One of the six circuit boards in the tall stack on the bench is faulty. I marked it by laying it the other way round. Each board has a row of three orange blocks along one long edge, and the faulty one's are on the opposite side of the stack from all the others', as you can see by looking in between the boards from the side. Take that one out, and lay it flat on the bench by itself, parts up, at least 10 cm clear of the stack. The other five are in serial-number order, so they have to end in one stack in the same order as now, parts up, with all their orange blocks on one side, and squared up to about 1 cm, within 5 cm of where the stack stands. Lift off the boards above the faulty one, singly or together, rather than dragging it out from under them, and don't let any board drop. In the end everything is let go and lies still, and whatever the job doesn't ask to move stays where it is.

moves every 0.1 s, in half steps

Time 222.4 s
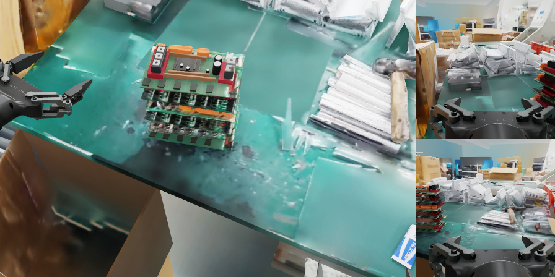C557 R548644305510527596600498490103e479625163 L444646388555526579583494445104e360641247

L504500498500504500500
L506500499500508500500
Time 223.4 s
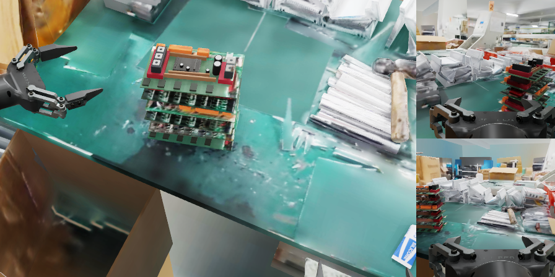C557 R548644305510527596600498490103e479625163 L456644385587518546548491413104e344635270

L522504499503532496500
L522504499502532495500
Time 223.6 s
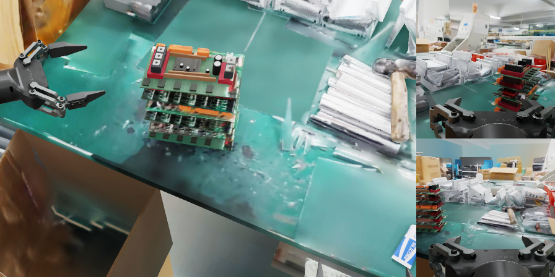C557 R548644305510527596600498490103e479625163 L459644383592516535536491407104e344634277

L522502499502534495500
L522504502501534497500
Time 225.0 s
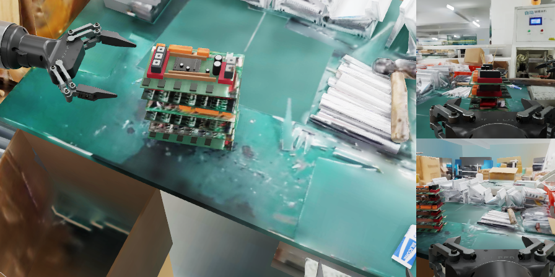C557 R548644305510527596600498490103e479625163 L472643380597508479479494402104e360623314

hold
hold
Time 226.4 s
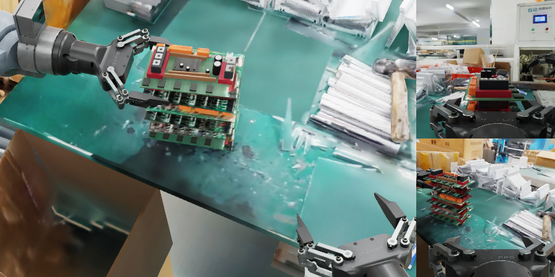C557 R540641325480546587596490527103e518623176 L492643376597507479479494402104e369624316

R486490553486474492500 L514502497
R487490555486474492500 L508500498
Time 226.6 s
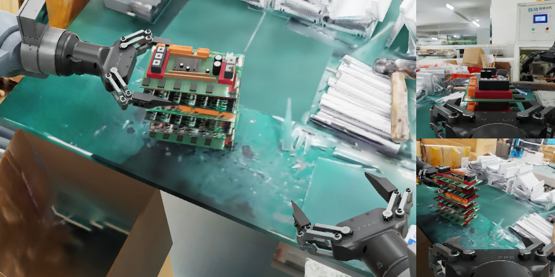C557 R538641331473551582592489537103e528620183 L493643376597507479479494402104e369624316

R487492555486474492500e593458574 L504500498500500500463e491494505
R489492554486474492500e586454578 L502502499500498500463e489494506
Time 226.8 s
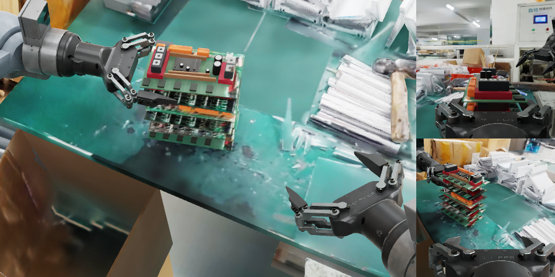C557 R536640336467556576588488547103e537616191 L494643376597507479479494402091e369623317

R488494552485474490500 L498502501501500502473
R489492554486476492500 L499500503501500502478
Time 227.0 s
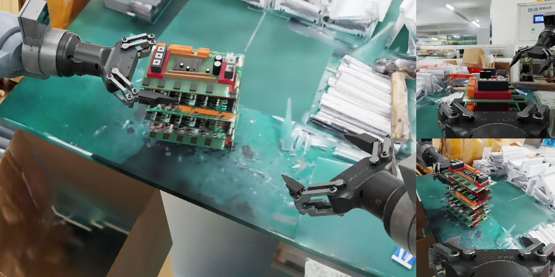C557 R533639342462561569582488556103e544613200 L494643376597508479479494402089e368623317

R490490556486476492500 L499502503500500500478
R490490556486474492500 L500502500500498500478
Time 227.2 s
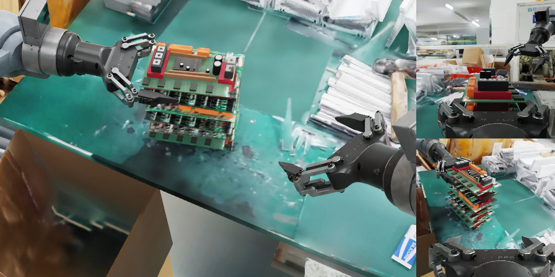C557 R531639347457566562576489564103e548610210 L493643376597507479479495402089e368623317

R488488557487474493500 L500498500
R490490556486476492500 L501494502
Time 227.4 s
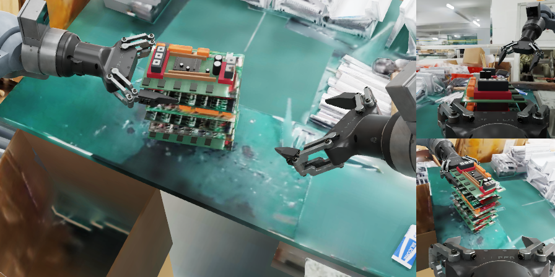C557 R529638352453570554569491572103e551606222 L493643376598508479480494402089e368623317

R488490557484476493500e521446609 L501486502
R488488557485476494500e517438609 L501476502
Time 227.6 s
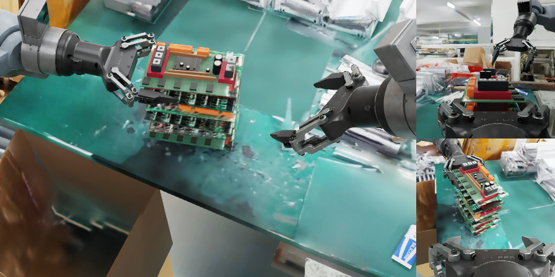C557 R527637358450574545561493579103e552601233 L493643376598509480480494402089e367623317

R495490553486478492500 L500470500
R495492544489482492500 L503468496
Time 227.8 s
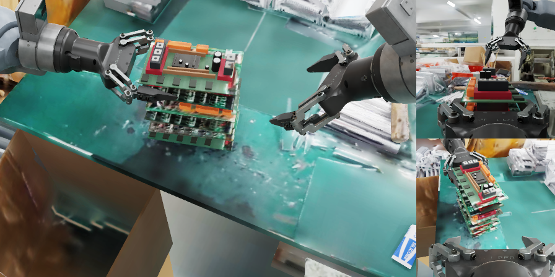C557 R526636363449577538554495584103e552596243 L493641376597509480480494402089e367623317

R493494536491484496500 L504470498
R499498528492488498500e502450554 L502476499
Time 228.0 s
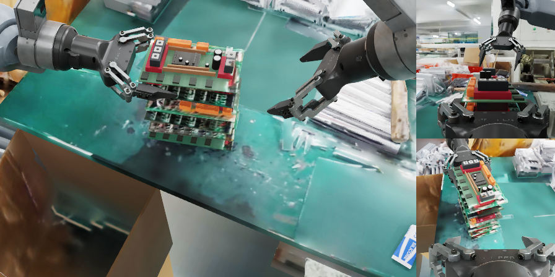C557 R524636366447579532549497587103e552592250 L493640376597509480480494402089e366622317

R499498523494492497500e506448540 L503480501
R505498518494494494500 L503482501
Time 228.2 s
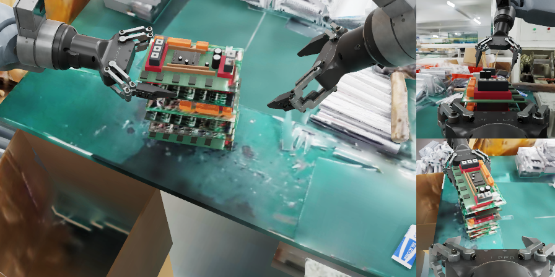C557 R524636368448580529547498588103e552587254 L493640376597509480480494402089e366622317

R497498515496494497500 L503480501
R496498514497494499500 L503480501e493490508
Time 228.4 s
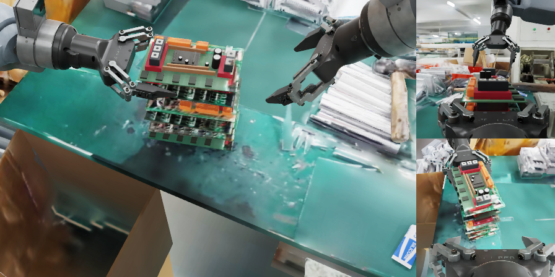C557 R524635369448581527544499590103e551585257 L493639376597509480480494402089e366622317

R502500508e503468514 L503480501e493490508
R500498509497496499500e504460516 L504486498
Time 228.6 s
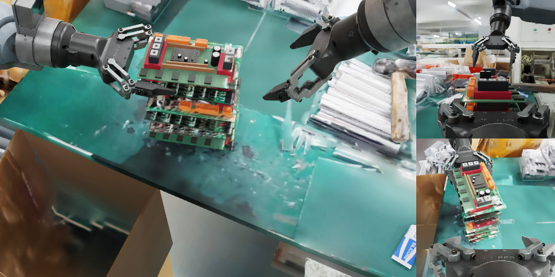C557 R523635370447581525543500590103e551583259 L493639376598509480481494402089e365621318

R508500510495494496500 L504486495
R500498509 L505484497
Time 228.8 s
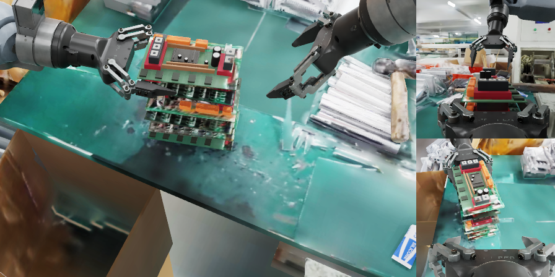C557 R523635371447582523541500591103e551580261 L493639376598509480480494402089e365621318

R498500505 L505484497
Re504488500 L504490498
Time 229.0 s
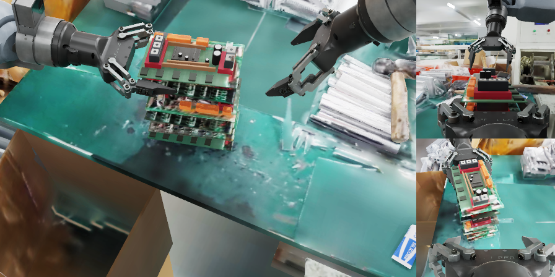C557 R523635372447582523541501591103e550579262 L493638376598508480480494402089e365621318

Re504488500 L502494499
R504500500
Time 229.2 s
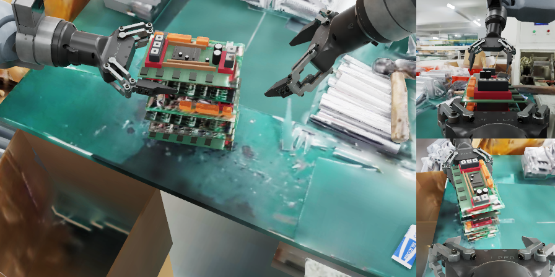C557 R523635372447582523541501591103e551578262 L493637376598508480480494402089e365621318

hold
hold
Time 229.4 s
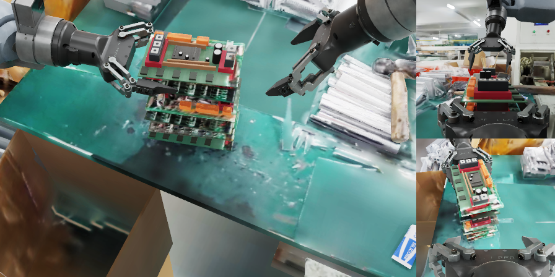C557 R523635372448582523541500591103e551579262 L493637376598508480480494402089e365621318

hold
hold
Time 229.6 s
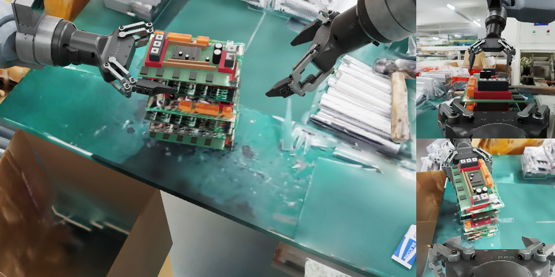C557 R523635372447582523541501591103e551579262 L493637376598508480480494402089e365621318

hold
hold
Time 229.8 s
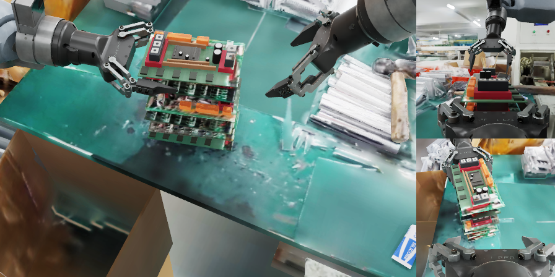C557 R523635372447582523541501591103e551578262 L493637376598508480480494402089e365621318

hold
R496500500499498498500 L494500501
R489502501 L486498503
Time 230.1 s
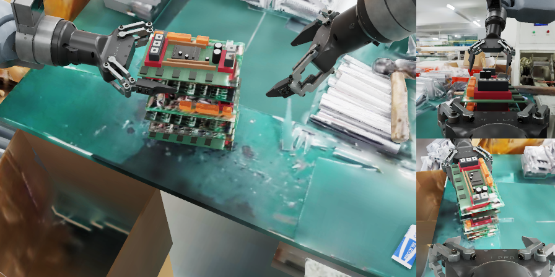C557 R523635372448582523541501591103e551578262 L493637376598508479480495402089e365621318

R473504506500492500500 L467496507498502501490
R463508507500486500500e491482521 L453496510
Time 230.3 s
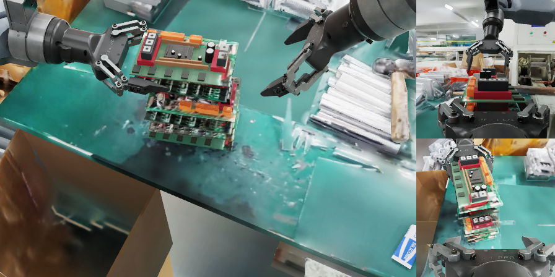C557 R519636372447582521537501593103e550578264 L489636376597508478479494403089e363620318

R449510507500484500500e488478527 L439496518
R451510511499484498500 L432496517496500502490
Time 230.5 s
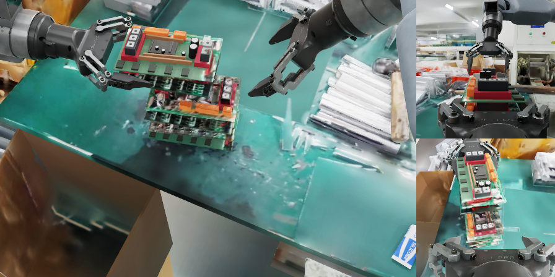C557 R514637373446582518532500595103e549576267 L483635378597508478478494403089e360619318

R463508507500488500500 L452496513
R466508505500490500500 L458498512
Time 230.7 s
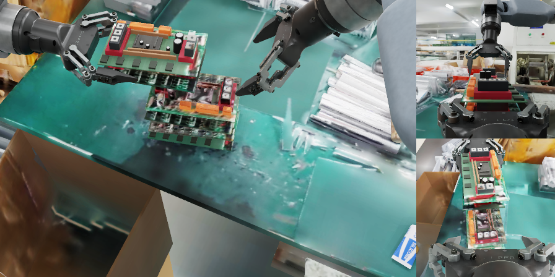C557 R511637374445582516528500596103e547576269 L478634379597508478478493403089e357618318

R469508506500490500500 L455498509
R462508505498488501500e484480525 L450498514
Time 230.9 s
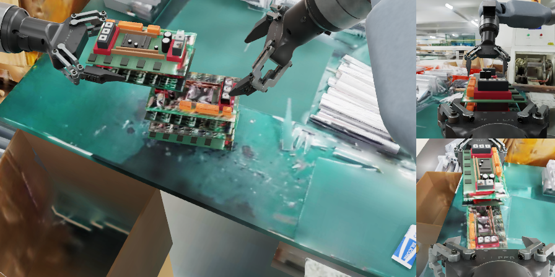C557 R506638374444582513524500597103e545575271 L474634380597508478478493403089e355617318

R476506502497492499500e492474518 L469498510e476482506
R490506503500496496500 L476502506497500499490e477480508
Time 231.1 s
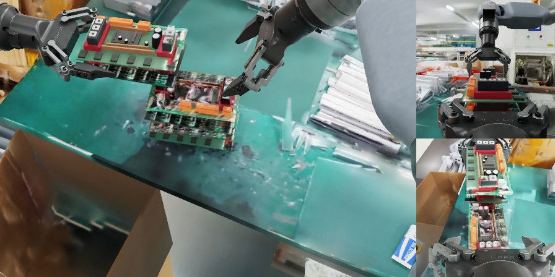C557 R505639375444582512521501598103e544573273 L471633380597507478478493403089e352616318

R484504504500494500500 L475504505
R479504503500494500500 L476502506
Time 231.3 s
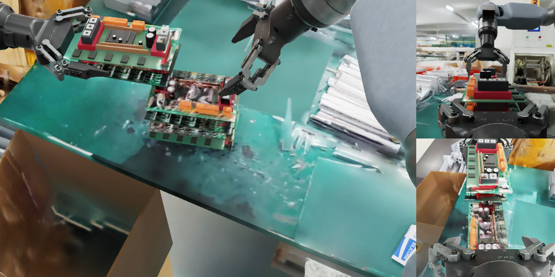C557 R503639375444582511519500598103e544573274 L469633381597507477478492403089e351614319

R485504502500496500500 L481500506
R489504501e496480509 L482500505
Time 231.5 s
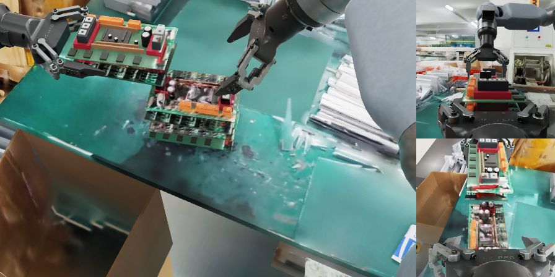C557 R501639375443582510518500598103e543572275 L467633381597507477478492403089e350614319

R489504501500496500500e497476511 L485502506
R494502501 L485502506e485484506
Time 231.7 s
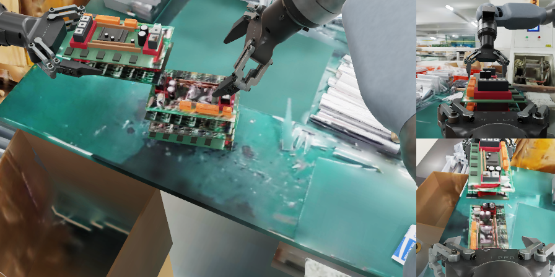C557 R501639375444582510517500599103e543570275 L466633381597507477478492403089e349613319

R490502503499496498500 L484502504e483482507
R489502501 L485504506
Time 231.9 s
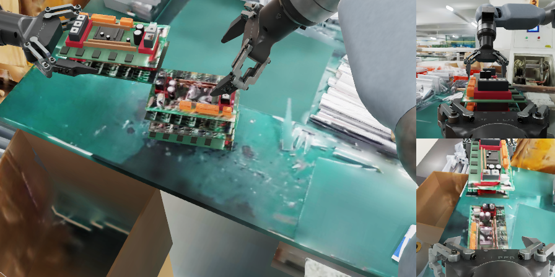C557 R499640376444582509516500599103e542570276 L465633382597507477478492403089e348612319

R496500500 L493504504
Re499490503 L496502502
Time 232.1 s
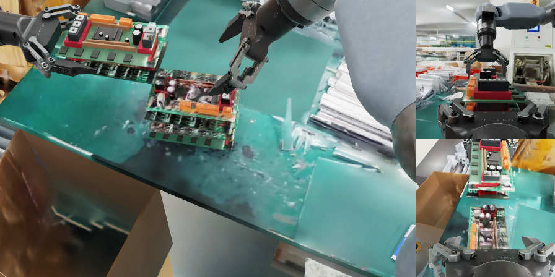C557 R499640376444582508515500599103e542569277 L464633382597507477478492403089e348611319

Re499490503
hold
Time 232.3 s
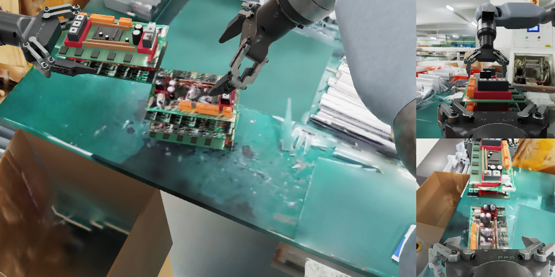C557 R499639375444582508515500599103e542569277 L464633382597507477478492403089e348611319

hold
hold
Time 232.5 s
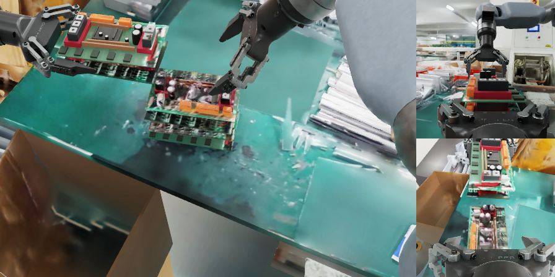C557 R499639376444583508515500599103e542569277 L464633382597507478478492403089e347611319

hold
hold
hold
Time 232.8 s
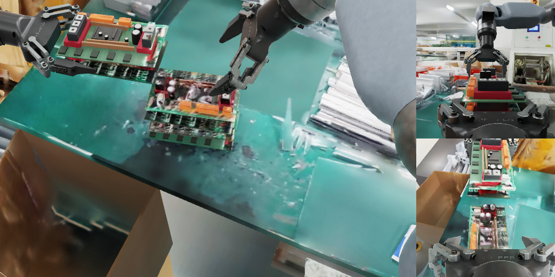C557 R499640375444582508515500599103e542569277 L464633382597507478478492403089e347611319

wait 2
R495508498
R490516499500502500500
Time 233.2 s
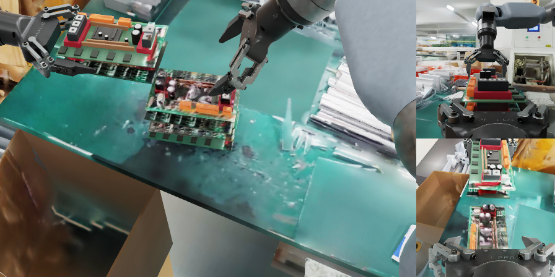C557 R499640376444582509516500599103e542569277 L464633382597507478478492403089e347611319

R479534495
R470548496
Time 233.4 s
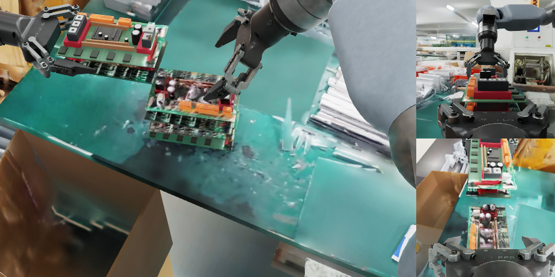C557 R497644376444582509517500599103e542570276 L464633382597507478478492403089e347611319

R477534496498500501500
R478528498e496500505
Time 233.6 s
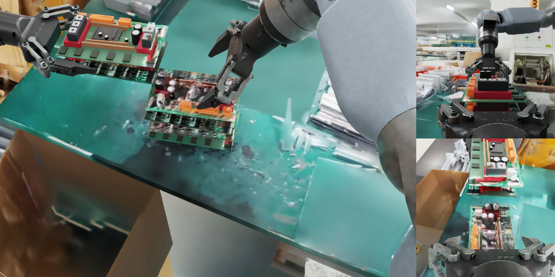C557 R494647375444582509517501599103e541572277 L464633382597508478478492403089e347611319

R480526504e495498507
R487522501
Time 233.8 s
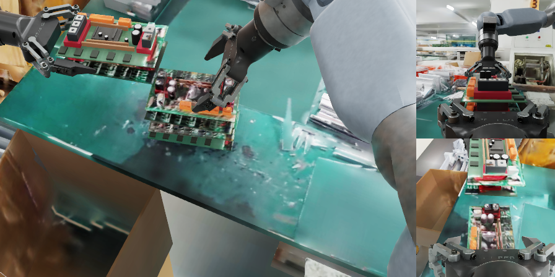C557 R493650376444582509517501599103e541572277 L464633382597508478478492403089e347611319

R488514502
R490516503
